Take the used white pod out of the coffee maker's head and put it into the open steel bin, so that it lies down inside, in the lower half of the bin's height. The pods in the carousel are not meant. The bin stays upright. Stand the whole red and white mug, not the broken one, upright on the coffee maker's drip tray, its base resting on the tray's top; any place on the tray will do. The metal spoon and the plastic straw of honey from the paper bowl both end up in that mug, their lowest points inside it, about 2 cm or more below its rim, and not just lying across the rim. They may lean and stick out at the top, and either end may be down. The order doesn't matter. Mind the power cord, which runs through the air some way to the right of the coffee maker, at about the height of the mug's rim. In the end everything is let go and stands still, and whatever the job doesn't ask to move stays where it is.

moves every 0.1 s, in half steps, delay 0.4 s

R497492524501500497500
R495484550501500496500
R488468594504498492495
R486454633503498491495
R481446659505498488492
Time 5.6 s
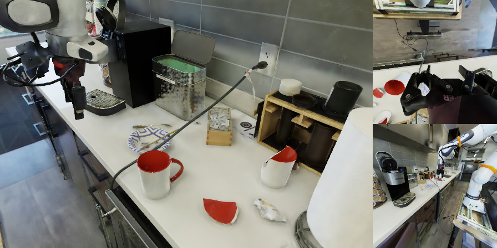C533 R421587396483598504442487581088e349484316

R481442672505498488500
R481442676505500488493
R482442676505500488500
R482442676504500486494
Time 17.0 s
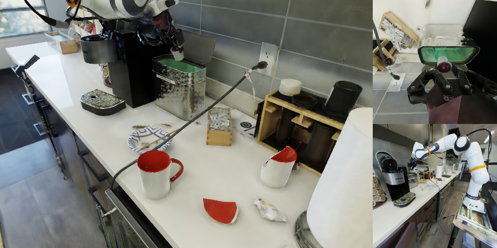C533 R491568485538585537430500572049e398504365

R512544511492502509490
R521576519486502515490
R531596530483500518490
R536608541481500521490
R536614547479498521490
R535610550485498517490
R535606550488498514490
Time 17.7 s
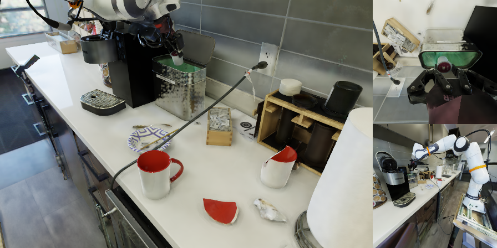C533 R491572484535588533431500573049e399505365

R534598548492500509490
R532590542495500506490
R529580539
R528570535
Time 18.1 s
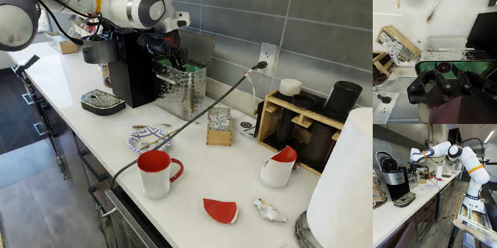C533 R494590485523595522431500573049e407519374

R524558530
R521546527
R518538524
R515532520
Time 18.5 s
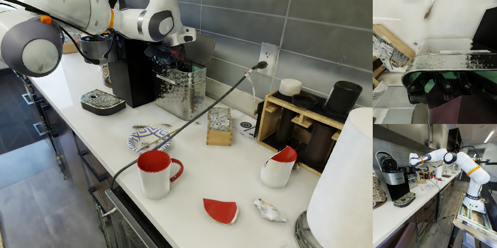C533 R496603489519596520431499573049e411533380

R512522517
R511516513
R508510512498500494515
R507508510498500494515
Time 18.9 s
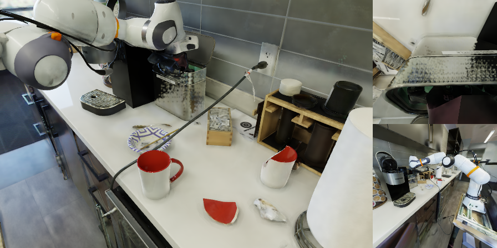C533 R498610491518596520431498573049e412540382

R507506510498500494515
R507506508498500494509
R507504510
R509498508
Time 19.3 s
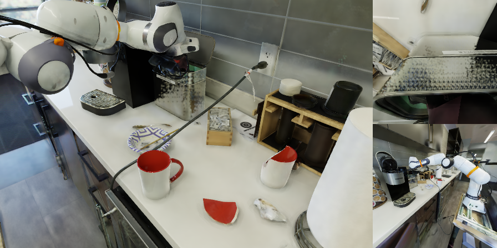C533 R499611491518596520431498573052e413543383

R508492506
R507490502
R506492498
R501496497
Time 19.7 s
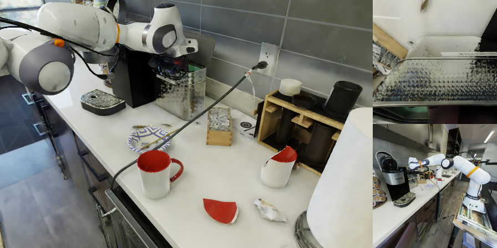C533 R499613492520596519431500572064e412544384

hold
hold
hold
hold
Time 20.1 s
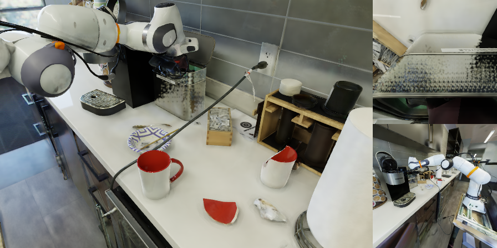C533 R500612493521596520431500572064e412546385

hold
R496482495
R491462492
R485428486
R479396479e488414475
R470372472503500497500
R462362466508500493500
R451362457513500489500
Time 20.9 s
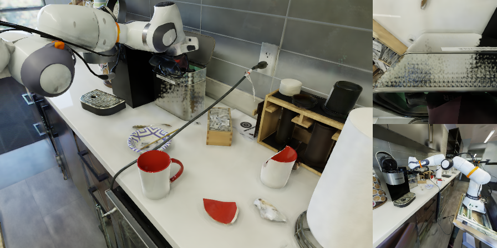C533 R500611493521596520431500573064e412546385

R441368447518500484500
R413392423513502489500
R387416402506502494500
R368452381499508503490
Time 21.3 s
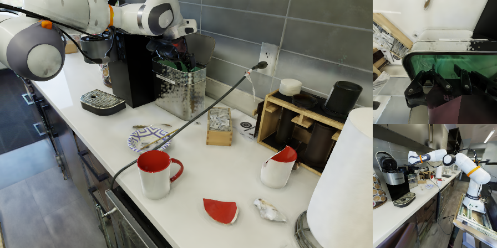C533 R499592493525594524431501572064e409533381

R358478371494514508490
R372528375492524519488
R391568381490534526500
R424618400486542534494
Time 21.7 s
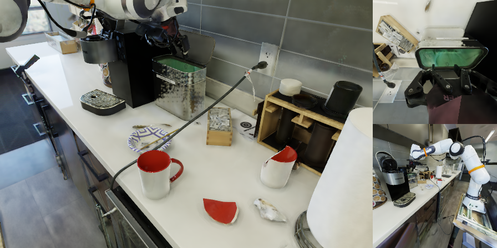C533 R493575487531590530431499573063e402512370

R452648416482550537500
R475662428481554540495
R489666438482556541500
R494654441483554539500
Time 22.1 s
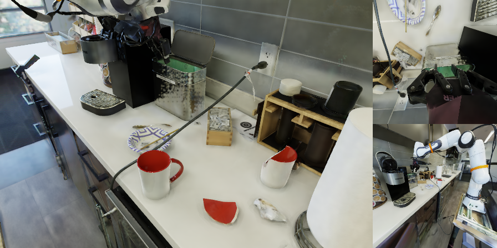C533 R477577472525594522441497580049e393499361

R498636442485554538500
R498600448487546531500
R497572453490538526500
R498536473493524517500
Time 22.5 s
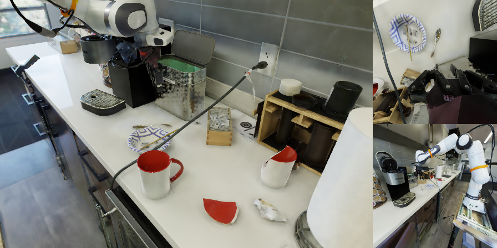C533 R473601459509599508465496593044e396502362

R497512490497514509500
R495498504499508504500
R494492506
R494494506
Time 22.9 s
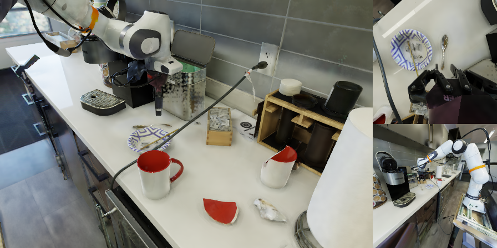C533 R473618451495600500485499599044e403508365

R493496504
R493496504
R493498504
R495498504
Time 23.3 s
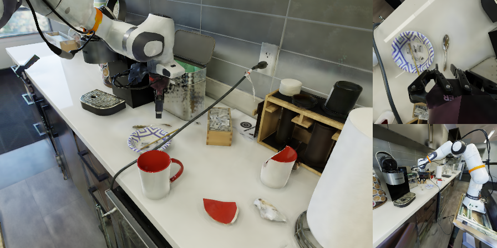C533 R473620449492600499490500599044e404509365

hold
hold
hold
hold
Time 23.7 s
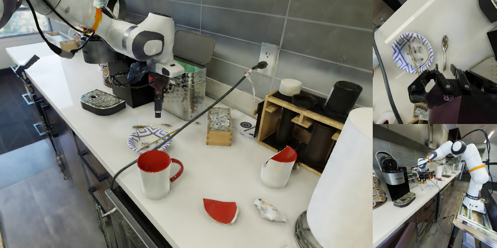C533 R473619449491600499491500600044e404509365

R513522506500498500493
R522544516500496500493
R528568521500494500490
R533588525500492500500
R530586522501492497500
R527576519501492496500
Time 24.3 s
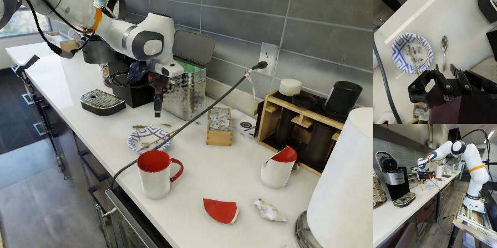C533 R472620450491600499491500600040e405510366

R521554512503492495500
R518538509502492493500
R517520507502492493500
R514510506500492494500
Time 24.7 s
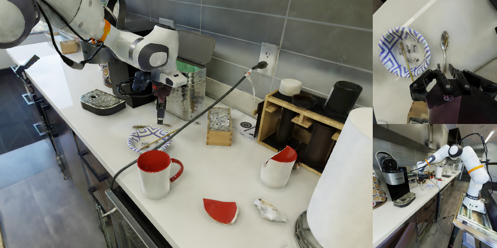C533 R474630452489599499491500600033e408516369

R514504506500492494500
R514504504500490494500
R513506502500490494468
R511506501500492494468
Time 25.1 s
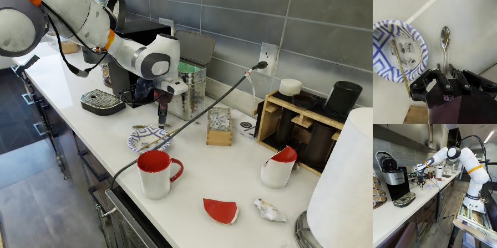C533 R475636453488599499491500600033e410520371

R509506503500494494470
R507506502501496496480
R503504503501496497490
R501504502499498498493
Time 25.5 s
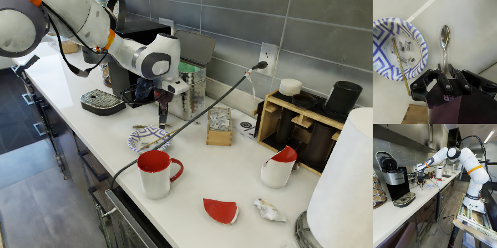C533 R475636453489599499490500599025e410520371

R502504499499500498493
R501504497500500500493
R501504497
hold
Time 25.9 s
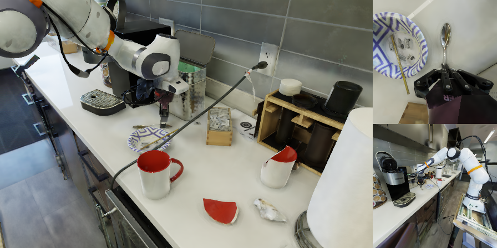C533 R476636453491600499487500599008e410520371

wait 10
R499474498
R499446498
R497406484500486500493
R495366470502472499493
R488348443502452499493
R485346419504438499493
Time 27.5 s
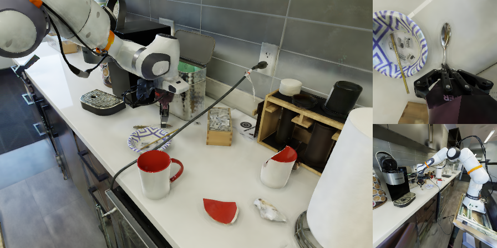C533 R477636453492600499487500599008e410520371

R474360393504428499493
R468374374503424497493
R462382355503422497493
R459386343503422497493
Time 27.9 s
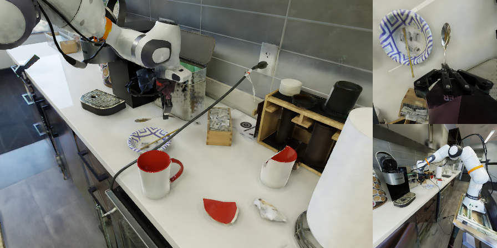C533 R479625453494600500476498597008e409516369

R455390334503422497493
R452392329505424496493
R448400336506424498493
R446406343506424498493
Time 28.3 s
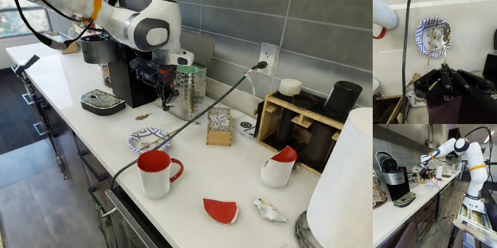C533 R482606437496600502439496579008e402502356

R446416358506424498493
R448422370506424498493
R451430385508424498493
R455434397508424498493
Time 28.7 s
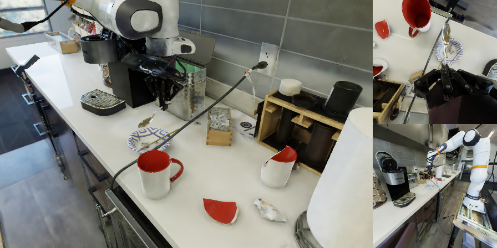C533 R482593414498600503413497549008e391491344

R457444417508432498493
R459452431506438498493
R461466458504458501493
R463478476504476501493
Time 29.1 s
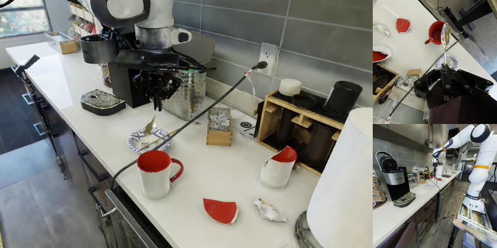C533 R480583396499600505401498512008e380486336

R465486490503490503493
R467488494503496503493
R471488495
R472486496
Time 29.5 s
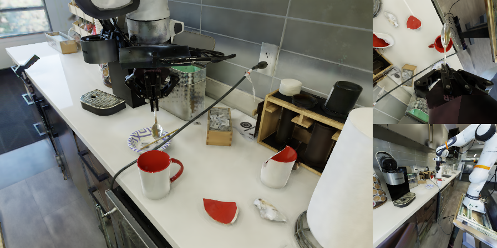C533 R479578386500600506401501484008e374484332

R475486495
R482488495
R489494497
R496500499
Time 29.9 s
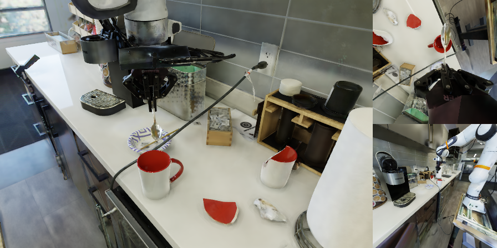C533 R478578386499600507402500481008e373484332

R501504502
R503504503
R505504503
R507502502
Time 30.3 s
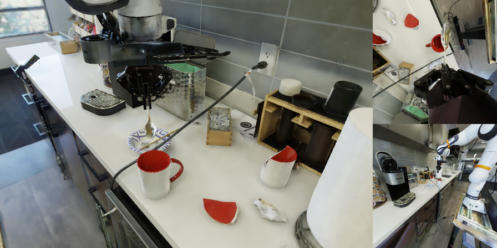C533 R475575385498600508402500481008e369483331

R507502502
R505502503
R506502505
R506502505
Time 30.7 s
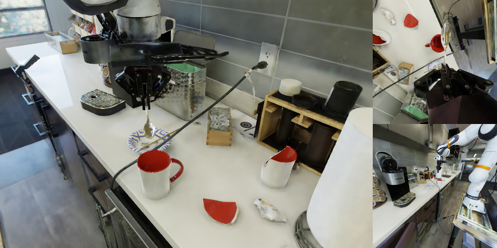C533 R474576385498600508402500481008e369483331

R506500505
R506500505
R507498502
R507496502
R505498503
R504498501
hold
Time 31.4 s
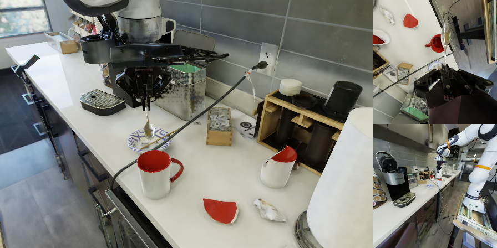C533 R474576385498600508402499481008e369483331

hold
hold
hold
R500502500513500502493
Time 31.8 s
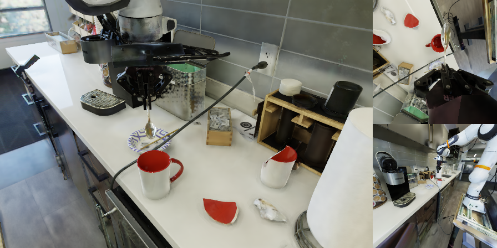C533 R475576385498600508402500481008e370483331

R500502500529500505493
R501504497547500508493
R501508489558500511493
R498510486564500511493
R496510487566500510493
R493510490566500510493
R487508494567498512493
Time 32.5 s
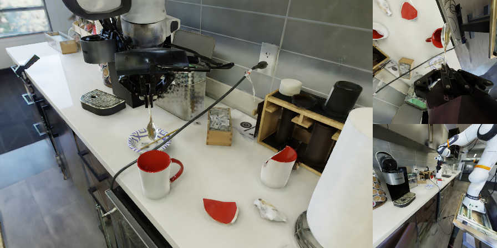C533 R476575387494597524402499481008e370483330

R484508497567496514493
R486508496569496514493
R488528495561496512493
R489548493550496511493
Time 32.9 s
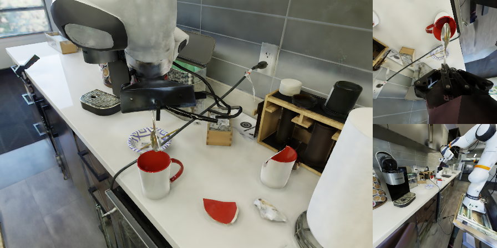C533 R478576386490583556402500482008e373484328

R489570493532496509493
R488584495518496505493
R486586496509496503493
R484584497507496502493
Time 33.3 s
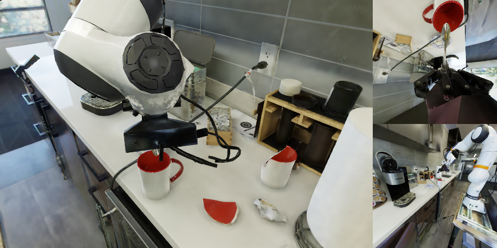C533 R478578385486559579402500482008e380485327

R486574494
R487568492
R489558491
R491550492
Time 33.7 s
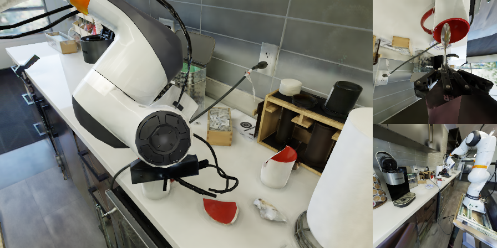C533 R478589384484551584402500481008e389488328

R492532494
R491516497
R493504498500500500521
R493500498500500500521
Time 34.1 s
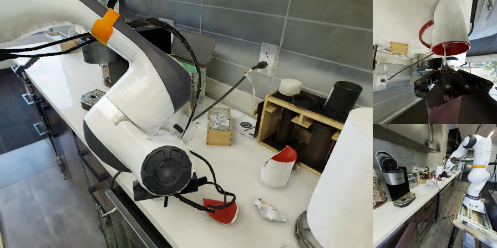C533 R478600383483549585402500480008e396491329

R494498500500500500520
R493498498500500500511
R493498498
R494498500
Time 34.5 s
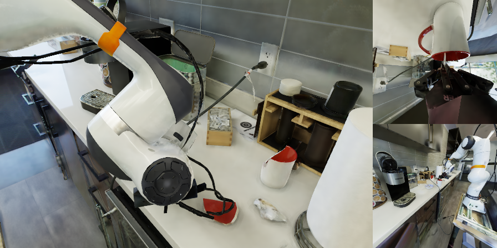C533 R477604382482549585402500480013e398492330

R492498501
R492498501
R492498502
R492498502
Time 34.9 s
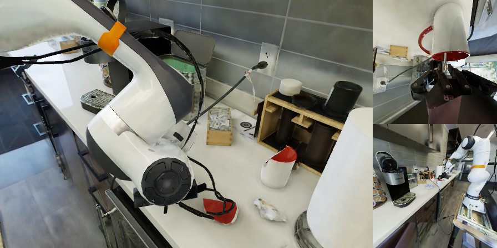C533 R477604382483549585402500480028e398492330

R492498502
R494498502
R496498501
hold
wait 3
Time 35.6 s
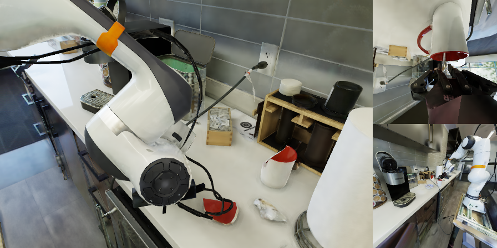C533 R477604382482549585402500480028e398492330

hold
R505486482
R507470464
R513456462490510503500
R514446464480518509500
R512444484465530515500
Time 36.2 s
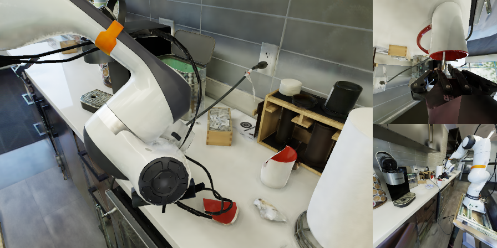C533 R476603382483549585402500480028e397492329

R509448503455540518500
R505460530450546520500
R503470547446550521500
R504488566446550521500
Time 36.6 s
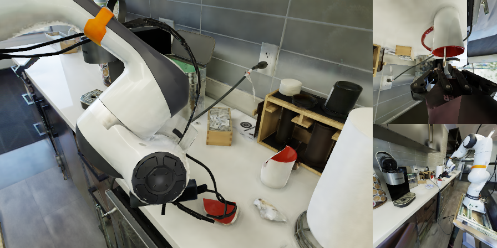C533 R480598378488552584401498486028e393490328

R510500577445552519500
R518518595447552519500
R524530608447554519500
R530540614449552518500
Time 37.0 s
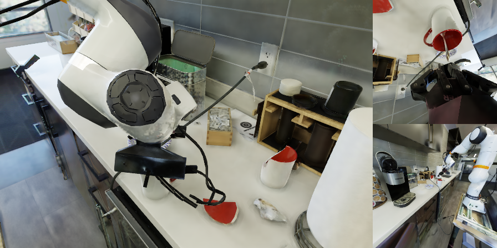C533 R482593380498568573401490507028e382486328

R534534588464540513500
R546540590466540513500
R547534561476530510500
R549538568468536510500
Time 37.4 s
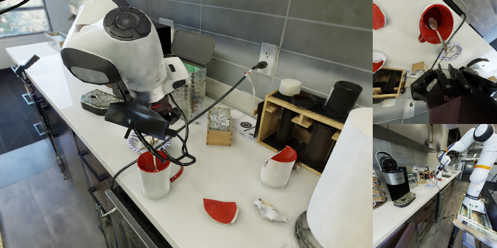C533 R482593394506585552407486534028e376484331

R549542581462542512500
R547546590453548517500
R547550594450552520500
R553552586447556519500
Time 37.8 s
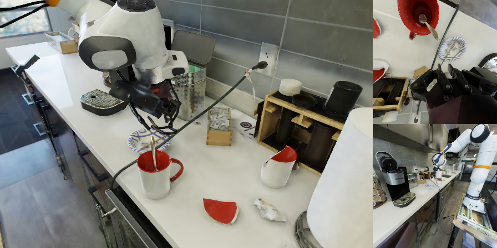C533 R483597407509594532417489555028e382487338

R559554574447556517500
R560554565444556516500
R561554560444556516500
R559550553447552513500
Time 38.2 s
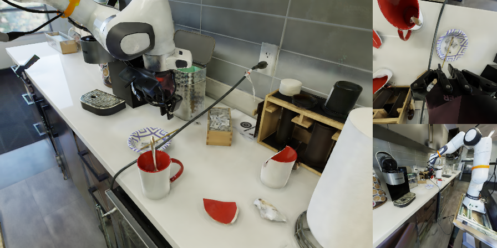C533 R485602418505599510431496572028e391493347

R558546551452546509500
R560526542467532502500
R563504539481520493500
R555484527491512490500
